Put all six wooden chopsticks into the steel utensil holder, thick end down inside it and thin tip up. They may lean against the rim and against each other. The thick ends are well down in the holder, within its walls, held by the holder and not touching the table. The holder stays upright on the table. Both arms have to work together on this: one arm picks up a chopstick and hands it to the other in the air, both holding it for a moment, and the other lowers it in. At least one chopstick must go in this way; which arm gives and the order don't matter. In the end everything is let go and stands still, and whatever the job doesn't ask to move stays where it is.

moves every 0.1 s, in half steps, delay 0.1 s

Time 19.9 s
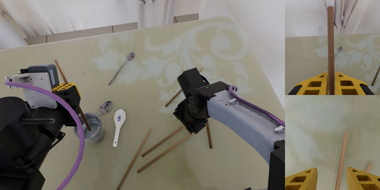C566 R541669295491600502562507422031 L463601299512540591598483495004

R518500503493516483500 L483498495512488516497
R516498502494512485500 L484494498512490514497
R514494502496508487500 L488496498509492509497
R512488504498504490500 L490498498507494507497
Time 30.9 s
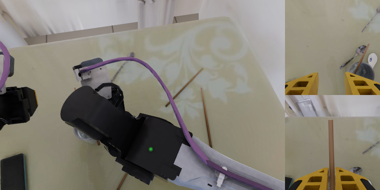C566 R471604297445548568583524550003 L437602291494583555599499512027

R452452509533480511497 L504496474481504493500
R462456508527484510497 L508500475483504493500
R467454507525486510497 L508500473485504494500
R469452507523486512497 L508498475485502494500
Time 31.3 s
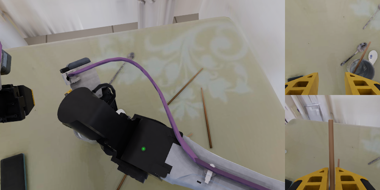C566 R467604298440543568579520557003 L437601291495585552599499512027

R469456505523486512497 L506496477484502496500
R469460505523486510497 L503496478483502495500
R469460505523486510497 L504498476483502495500
R475458506519490511497 L504500474484502496500
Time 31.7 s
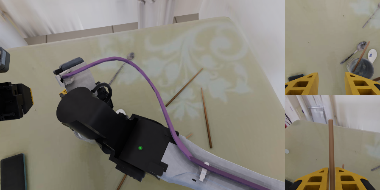C566 R463603298436539566576517563003 L436600292495587550599499511027

R481458505517492511497 L504504472486502496500
R487458506515496510497 L504504472486502496500
R489458504515496510497 L506502475488502496500
R489460504513496510497 L506502475488502496500
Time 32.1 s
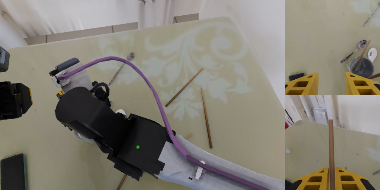C566 R463603298435538566575516564003 L436599291495587548599499511027

R489460504513496510497 L505504479490500497500
R491464505511498510497 L505506483490500497500
R493470505509498509497 L506506489492500497500
R495478503505500507497 L503504494
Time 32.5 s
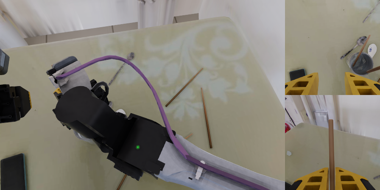C566 R461600299434534567574515566003 L436600289496589545599499511027

R498484502 L503502496
R500492502
R502494500
R502494500
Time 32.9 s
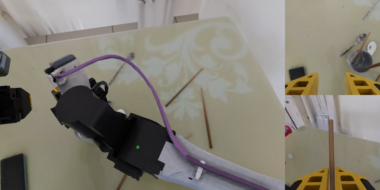C566 R461599299433532567573516566003 L437600288497590544599498511027

R502494500
R502494500
R502494500
R502494500
R502494500
R502494500
R500494500
R500494500
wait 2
R502504500
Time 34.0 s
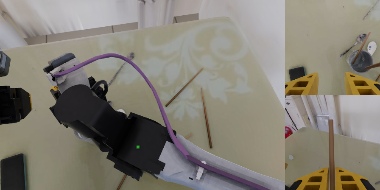C566 R461598299433531567573516566003 L437600288497590544599498511027

R502504500
R502530498
R503556496
R503586494
R503604492
R501592492
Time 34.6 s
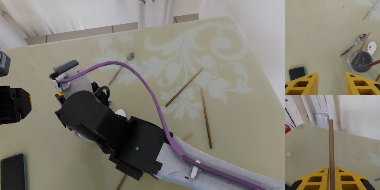C566 R462608299434534566574515566003 L437600288497590544599498511027

R497580493503500507497
R496576497503500507497
R496576497
R498570498
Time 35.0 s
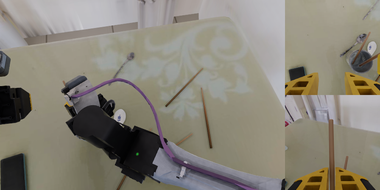C566 R462619298433534566573515567003 L437600288497590544599498511027

R498550498
R498542498
R501542496
R503548496
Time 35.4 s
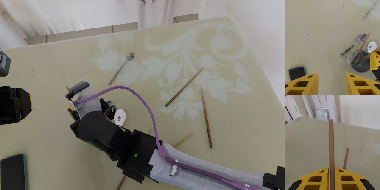C566 R461623298432531566573516567003 L437600288497590544599498511027

R505552495
R505550497
R505548495
R505548495
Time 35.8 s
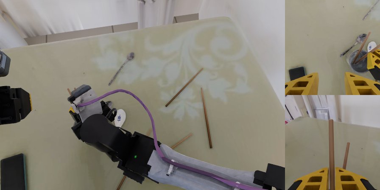C566 R461626297432531566572516567003 L437600288497590544599498511027

R507544495
R507540497
R507534497
R507532497498502498528
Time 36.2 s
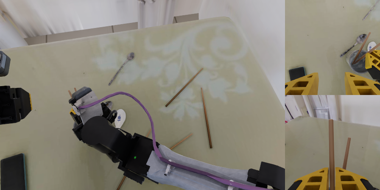C566 R461627297432531566572516567003 L437600288497590544599498511027

R509534497498502498528
R509534497498502498520
R507530497
R504516501
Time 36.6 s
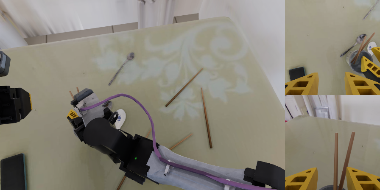C566 R462631297432532566572516567030 L437600288497590544599498511027

hold
R502496502
R504498503
R504502503
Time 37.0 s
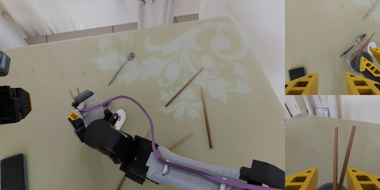C566 R462631297432531566572516567030 L437600288497590544599498511027

R504502501
hold
hold
hold
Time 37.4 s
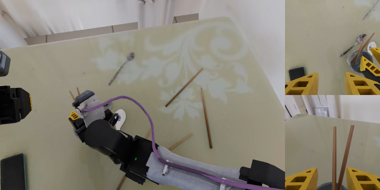C566 R462632297432532566573516567030 L437600288497590544599498511027

hold
R519494485498500500500
R535490469496502499500
R553488458490508498500
R562474455484512500500
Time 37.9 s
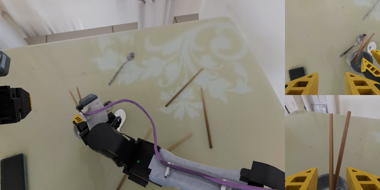C566 R466635293433535566574516566030 L437600288497590544599498511028

R564484467474522498500
R566512478463528490500
R567540484456532483500
R567548486450534480500
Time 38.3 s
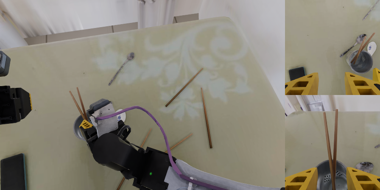C566 R475636288443547567582525552030 L437600288497590544599498511028

R565532486452536484500
R561518487453536489500
R563520485453538489500
R567526484453538487500
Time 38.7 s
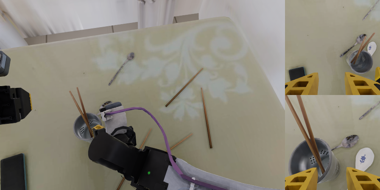C566 R480641286455563563589529535030 L437600288497590544599498511028

R567534484451538486500
R567544484452536484500
R566554482448536484500
R562564477446534484500
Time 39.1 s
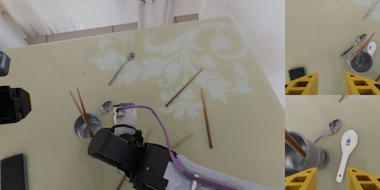C566 R488646285468576557594531512030 L437600288497590544599498511028

R559568473442534483500
R557564470442532483500
R554558468442532485500
R552554465442532485500
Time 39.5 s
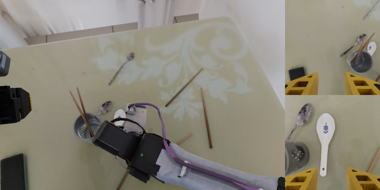C566 R494656283481589543596526489030 L437600288497590544599498511028

R550552461442534485500
R546548463444532483500
R540534464453524487500
R538526465457520487500
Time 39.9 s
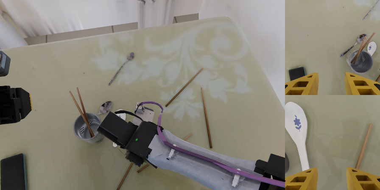C566 R498664281490596526594518470030 L437600288497590544599498511028

R535520467461518488500
R533518469463516488500
R531518468466516487500
R529510470469512489500
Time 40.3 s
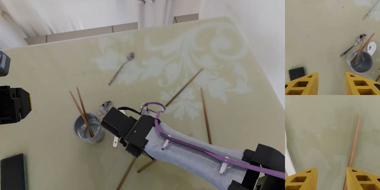C566 R501667280493599516591513461030 L437600288497590544599498511028

R527506472471510490500
R528506474471510490500
R528508474472512488500
R531510472470512487500
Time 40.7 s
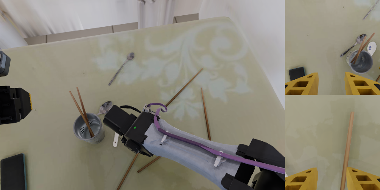C566 R502669279494599510589510456030 L437600288497590544599498511028

R527504472474508488500
R524498473477506490500
R522494475481504491500
R522492477481504491500
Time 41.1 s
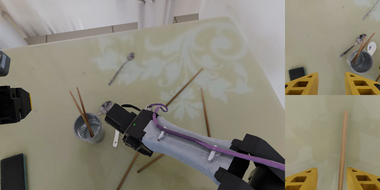C566 R503671279495600506588507454030 L437600288497590544599498511028

R521492479481502491500
R521492479483502491500
R521494479483502489500
R522500477485500490500
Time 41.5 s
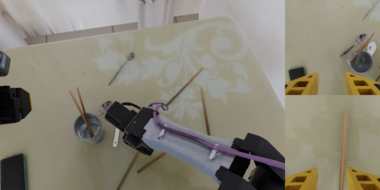C566 R503669279495600504588506452030 L437600288497590544599498511028

R521502479489500490500
R519502485493500491500
R514500490497500493500
R509500495
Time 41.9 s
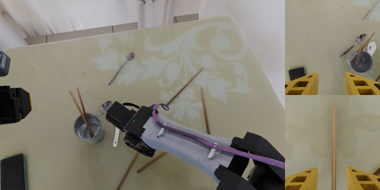C566 R505669276499600499588501452030 L437600288497590544599498511028

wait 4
R498508502
R495514503
R495518505
R493524507
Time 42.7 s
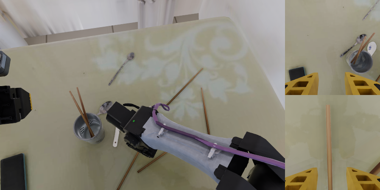C566 R505670276500600498588499452030 L437600288497590544599498511028

R490524511
R488524512
R488518512503502505500
R488514512505502507500
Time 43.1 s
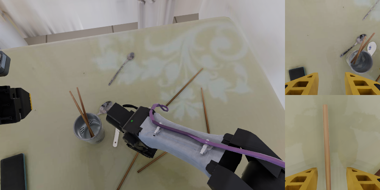C566 R505673276502600497588497452030 L437600288497590544599498511028

R490510511505502507500
R490508511503502507500
R493508509
R493508507
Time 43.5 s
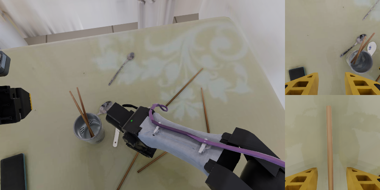C566 R505673277501600498587498452030 L437600288497590544599498511028

R493508505
R498508502
R500508500
R502506498
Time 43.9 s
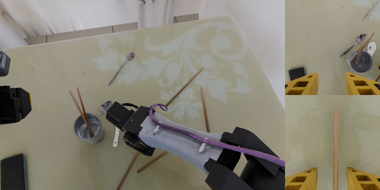C566 R504673277499600499587500451030 L437600288497590544599498511028

R502506498
R502506498500500498470
R502506498500500498470
R502506498500500498488
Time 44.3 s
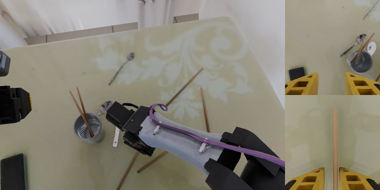C566 R504673278499600499587501451004 L437600288497590544599498511028

R503506496
R503506496
R503506496
R500480498500498500497
R500454500502496500497
R491418507510490502497
R484384514517486505497
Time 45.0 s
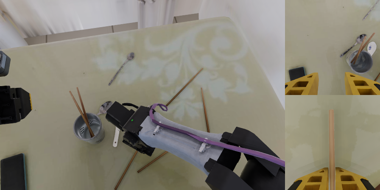C566 R504673277499600499587500451004 L437600288497590544599498511028

R470354524531476509497
R465338529543468511497
R467338531551462510497
R471344532554462506497
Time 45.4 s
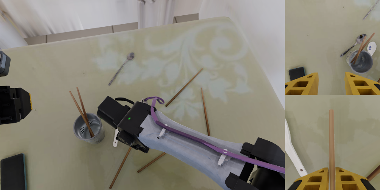C566 R497655281491599514592513463004 L437600288497590544599498511028

R472348534554462504497
R468342538556462507497
R462336537558462507497
R458330536559462509497
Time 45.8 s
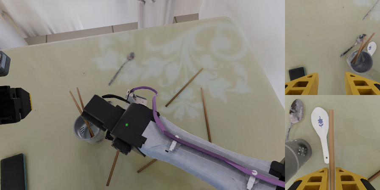C566 R491642285485594529596521480004 L437600288497590544599498511028

R474362526547472507497
R474360526547472507497
R469352528551470510497
R455330529557466513497
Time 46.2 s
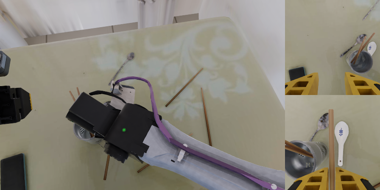C566 R485631288479588542597525497004 L437600288497590544599498511028

R466354523549474514497
R464350527550474516497
R461358528554472516497
R447348530561466522497
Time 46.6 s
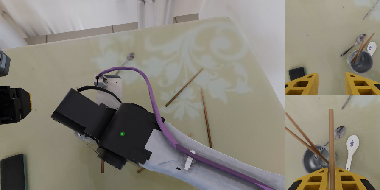C566 R480620290472582551596524514004 L437600288497590544599498511028

R456364524553474522497
R458372524555474525497
R458380522557472527497
R454384521562468528497
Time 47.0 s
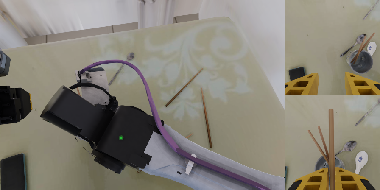C566 R473615293461571558591524532004 L437600288497590544599498511028

R453388519562468528497
R459388516554474529497
R461384514550478530497
R466382511548478530497
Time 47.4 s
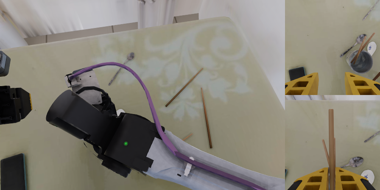C566 R467615296451560563585520548004 L437600288497590544599498511028

R469382507544480529497
R473384504542480529497
R480386501534484529497
R482392499532484527497
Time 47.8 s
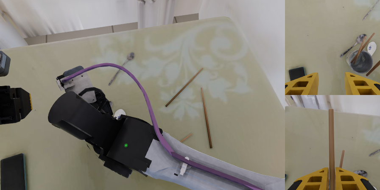C566 R463614298444552565581516557004 L437600288497590544599498511028

R482392499532484527497
R482392501534484528497
R486394500530486527497
R490394498526490526497
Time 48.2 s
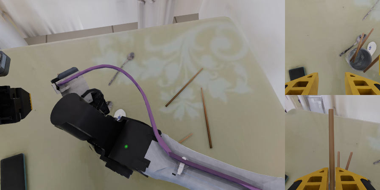C566 R461613298439546564576514563004 L437600288497590544599498511028

R496396499523494524497
R500400500521496523497
R502404498519496523497
R502404498519496523497
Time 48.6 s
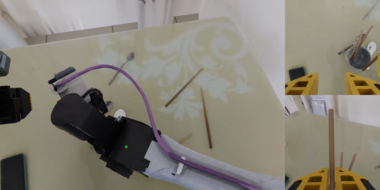C566 R460611298437544564575514565004 L437600288497590544599498511028

R502412498517498521497
R502432500512498516497
R500462502507500509497
R498488502
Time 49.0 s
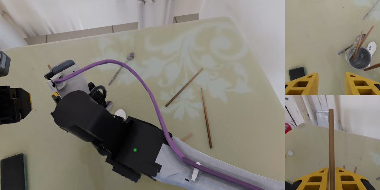C566 R460601298433533566573516567004 L437600288497590544599498511028

R497498504
hold
hold
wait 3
R498504502
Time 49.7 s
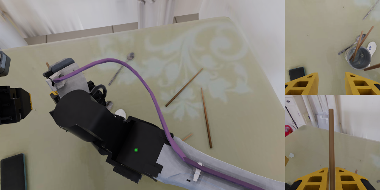C566 R460600298432532566573516567004 L437600288497590544599498511028

R498506500
R498508500
R498510500
R498510500
R498510500
R498510500
R498510500
R498510500
R498508500
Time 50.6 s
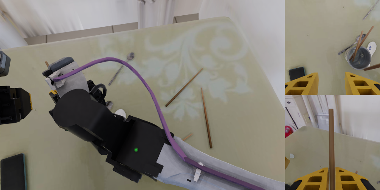C566 R460599298432532566573516567004 L437600288497590544599498511028

R500506500
R500504498
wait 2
R497510506
R494516513
R489538517
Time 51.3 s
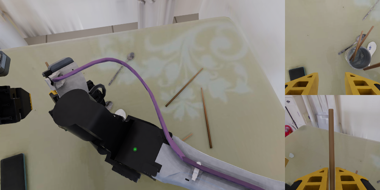C566 R460601298433533566573516566004 L437600288497590544599498511028

R489554521
R492570513
R495588505
R496588499
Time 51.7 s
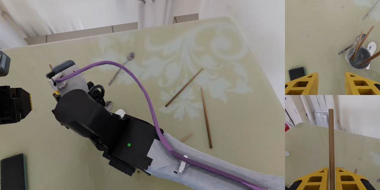C566 R459610300434535567574515565004 L437600288497590544599498511028

R496580499503498507497
R496564497505498509497
R496554497505498509497
R496544497505498509497
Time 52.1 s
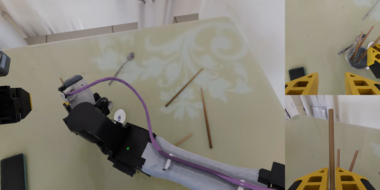C566 R459623300435536566574514565004 L437600288497590544599498511028

R496530497503498509497
R499528496503498507497
R501526494503498507497
R501532494
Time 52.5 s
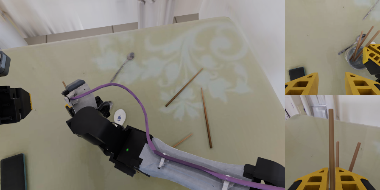C566 R459626301434534567574515566004 L437600288497590544599498511028

R503534494
R503532494
R503530494
R503532494
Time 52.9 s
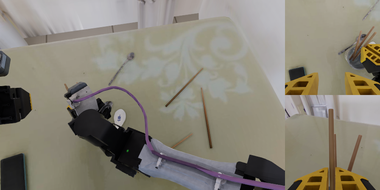C566 R459630301434534567574515566004 L437600288497590544599498511028

R505528495
R505524495
R505516495
R505514495502498502528
